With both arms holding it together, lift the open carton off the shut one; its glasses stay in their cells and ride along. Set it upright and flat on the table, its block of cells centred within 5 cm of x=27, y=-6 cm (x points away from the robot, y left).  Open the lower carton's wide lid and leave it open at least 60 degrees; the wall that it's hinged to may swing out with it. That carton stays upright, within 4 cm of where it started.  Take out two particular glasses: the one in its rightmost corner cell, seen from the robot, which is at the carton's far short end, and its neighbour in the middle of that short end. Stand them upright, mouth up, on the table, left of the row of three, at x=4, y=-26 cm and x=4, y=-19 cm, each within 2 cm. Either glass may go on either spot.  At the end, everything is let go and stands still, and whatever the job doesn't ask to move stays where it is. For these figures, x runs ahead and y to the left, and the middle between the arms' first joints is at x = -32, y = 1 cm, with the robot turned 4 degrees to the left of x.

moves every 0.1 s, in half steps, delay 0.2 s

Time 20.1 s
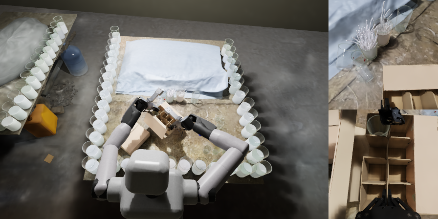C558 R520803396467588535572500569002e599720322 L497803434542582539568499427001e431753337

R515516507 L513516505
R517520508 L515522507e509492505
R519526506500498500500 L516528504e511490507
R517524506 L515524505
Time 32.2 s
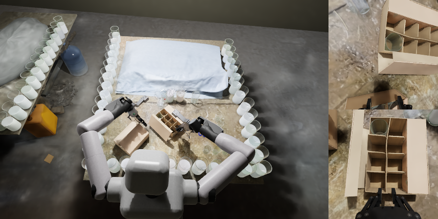C558 R532808394467588534572500570021e604720316 L467808401537593494573467440060e409708341

L480500480514488481500
L487496471518488482500
L487496473518488482500
L510476461511492489495
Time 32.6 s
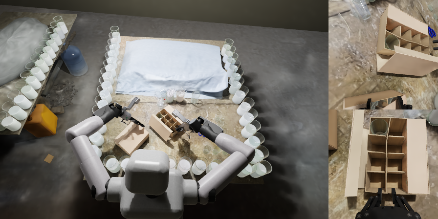C558 R532808394467588534572500570021e604720316 L463808399554584503570457443060e396711334

L533458449502498498495
L556450451500502498486
L554460457502502498488
L552478457500502500478
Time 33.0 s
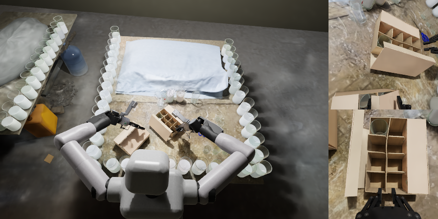C558 R532808394467588534572500570021e604720316 L466803391558581511571457444054e387710326

L554484457500502500484
L534490475504502504473
L513492491509502507481
L508486495516500519488
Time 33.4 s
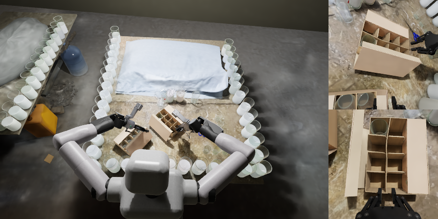C558 R532808394467588534572500570021e604720316 L476799383557581511571457444028e386708325

L511480491523500528494
L513480491521502526494
L511486493516502521494
L511490493516502519504
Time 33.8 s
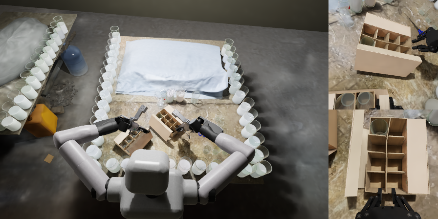C558 R532808394467588534572500570021e604720316 L478797382546586521576474440020e388705326

L509490493516502519500
L509490493516502519500
L510492495514502517500
L509494493514502517500
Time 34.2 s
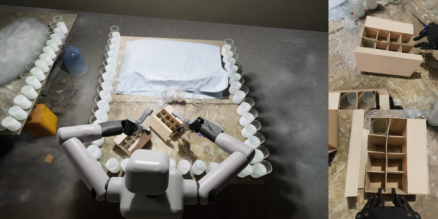C558 R532808394467588534572500570021e604720316 L479795380534589531578492438020e392702329

L510494495514500517500
L511496493518500524500
L515496491523502530500
L511498493516502519520
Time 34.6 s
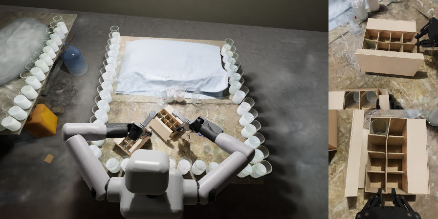C558 R532808394467588534572500570021e604720316 L481794379522589540578508438020e397699333

L508500495505502506520
L500502498500500500515
hold
hold
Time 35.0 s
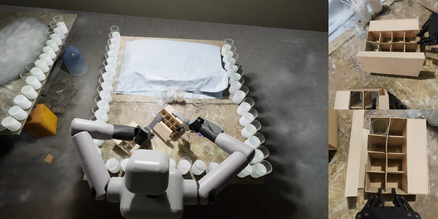C558 R532808394467588534572500570021e604720316 L483793378513587547577521439037e405698337

hold
hold
L497474486500500500532
L493448473500500500532
L493428471502502500521e469478475
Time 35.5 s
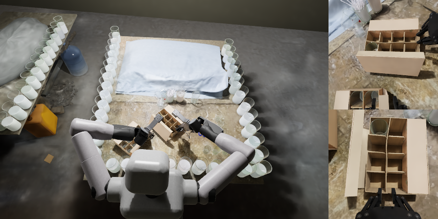C558 R532808394467588534572500570021e604720316 L482793377513587547577521439044e404697337

L493428471502502500505e469480473
L498456482
L502482498
hold
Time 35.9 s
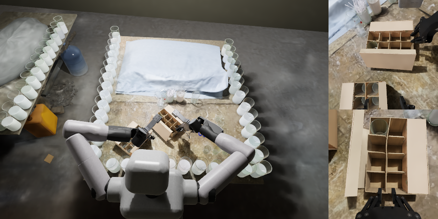C558 R532808394467588534572500570021e604720316 L481781371513588546576521439070e399694333

hold
L463490538506486501500e489494491
L365464619519450506500e463486465
L241432687531410513500e434482436
L307448627521436508500e453488454
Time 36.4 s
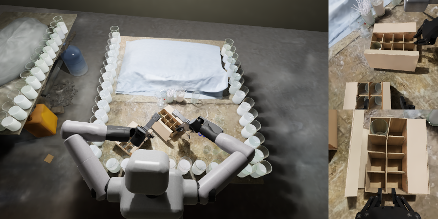C558 R532808394467588534572500570021e604720316 L475779377508586550581524446070e397692330

L274442596521432506500e451492446
L226434576523420508500e446496437
L298450549517442506500e461500453
L391476512508468503500e481500474
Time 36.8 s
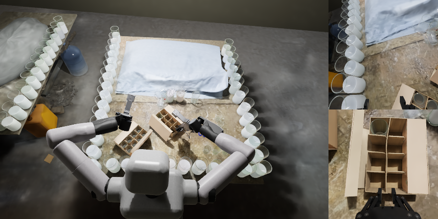C558 R532808394467588534572500570021e604720316 L429767402473576559594535497070e387690321

L450490503504486502500e493500489
L472494503502492500500
hold
hold
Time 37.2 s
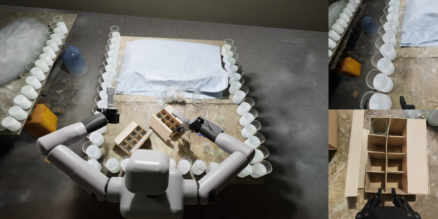C558 R532808394467588534572500570021e604720316 L406762406459572556591537520070e382690314

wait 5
R493496507e495498509
R474482527498502498500e477494528
R444464548497504494500e451488555
R412440563497502492500e425480575
R383426559495498492500e405472581
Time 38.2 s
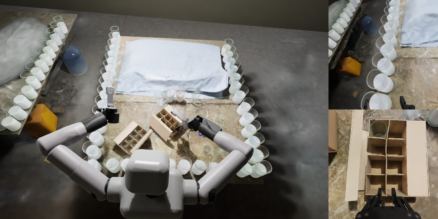C558 R530806397468589533573501568021e601719320 L406762406459572556591536521070e382690314

R366414549495496494500e393466579
R360414527495494494500e390464565
R370422508495492494500e394464550
R391436496495492494500e413470534
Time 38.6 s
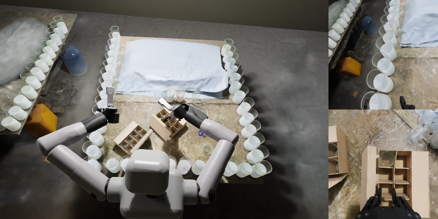C558 R508793406473592528573501568021e584714334 L406762406459572556591536521070e382690314

R431458496498494496500e442480520
R470482499e475492508
R494496501
hold
